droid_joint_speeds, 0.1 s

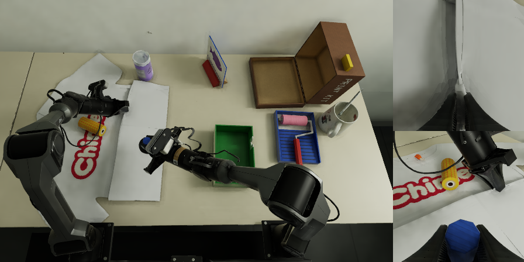R joints 57 106 -56 -4 -24 4, 279 127 131, 47 77 -42, 84 -54 -4, 28. L joints 8 122 -74 -57 42 49, 452 240 31, 34 -50 -80, -7 -86 51, 9. Camera 2 -1 874, 39 -3 -92, -2 -100 3

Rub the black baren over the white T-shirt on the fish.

[-0.11, -0.11, 0.08, 0.13, 0.03, -0.10, 0.88, 0.00, 0.00, 0.00, 0.00, 0.00, 0.00, 1.00]
